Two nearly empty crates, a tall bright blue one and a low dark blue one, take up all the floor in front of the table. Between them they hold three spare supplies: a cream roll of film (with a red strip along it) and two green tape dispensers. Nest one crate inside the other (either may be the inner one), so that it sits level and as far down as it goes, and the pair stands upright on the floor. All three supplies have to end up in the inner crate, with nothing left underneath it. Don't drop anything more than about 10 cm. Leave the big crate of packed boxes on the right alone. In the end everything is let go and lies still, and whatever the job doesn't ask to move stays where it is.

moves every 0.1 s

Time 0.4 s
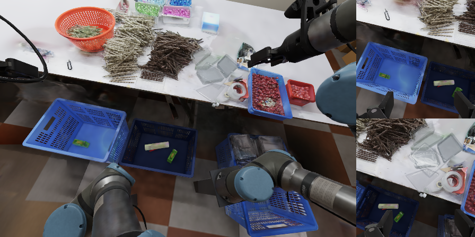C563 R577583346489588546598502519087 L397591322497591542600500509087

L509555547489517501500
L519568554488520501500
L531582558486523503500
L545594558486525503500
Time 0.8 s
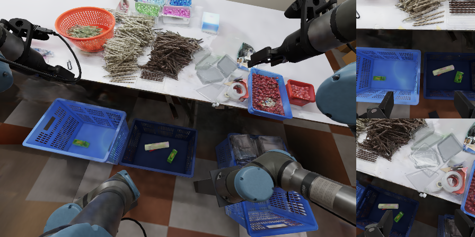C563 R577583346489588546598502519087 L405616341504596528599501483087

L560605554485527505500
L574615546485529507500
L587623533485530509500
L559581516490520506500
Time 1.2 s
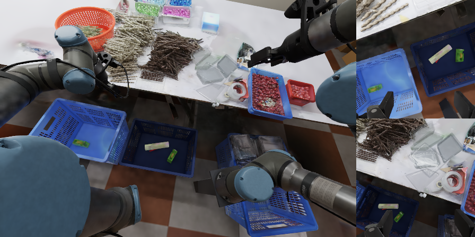C563 R577583346489588546598502519087 L431656356502600508586503450087

L564582505491520506500
L572593495491522508500
L567584494492520507500
L563582482492520508500
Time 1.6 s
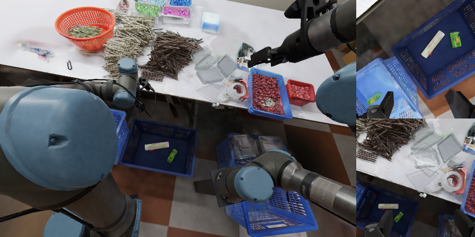C563 R577583346489588546598502519087 L453685356494600499572503430087

L566587470492522509500
L559579471493520508500
L550572463494518508500
L548574454495520509500
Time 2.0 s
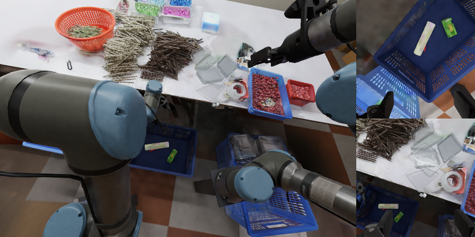C563 R577583346489588546598502519087 L470708347485599494556503417087

L561597434493526512500
L546583435494523510500
L533570439495520509500
L522555448497517508500
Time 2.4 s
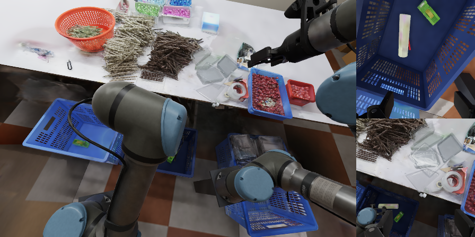C563 R577583346489588546598502519087 L490742322468595493526502403087

L514540460498513506500
L508524475499507504500
L503510488499503501500
L500503497
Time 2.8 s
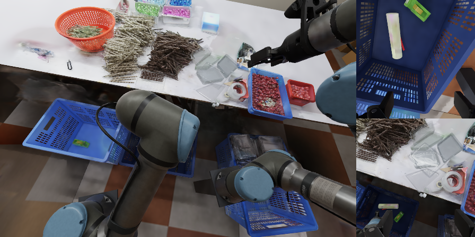C563 R577583346489588546598502519087 L493750313464593495517501401087

hold
hold
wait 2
L501504504
L502516513
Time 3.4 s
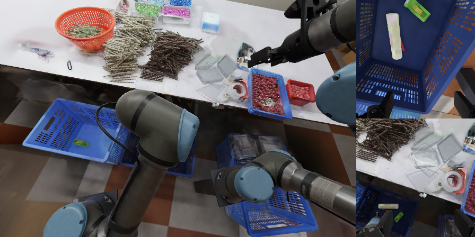C563 R577583346489588546598502519087 L493751314464593495517501401087

L502533526
L501552537
L498568545
L494582547500500499500
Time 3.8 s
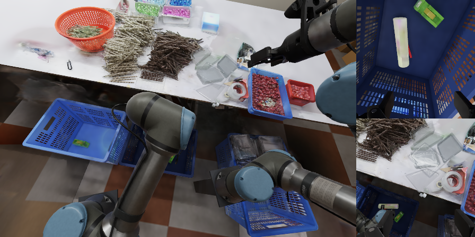C563 R577583346489588546598502519087 L493770328464593495517501401087

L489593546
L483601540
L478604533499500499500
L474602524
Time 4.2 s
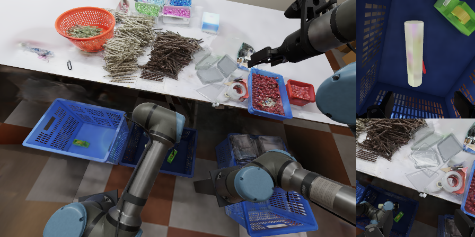C563 R577583346489588546598502519087 L487806342466594495517501401087

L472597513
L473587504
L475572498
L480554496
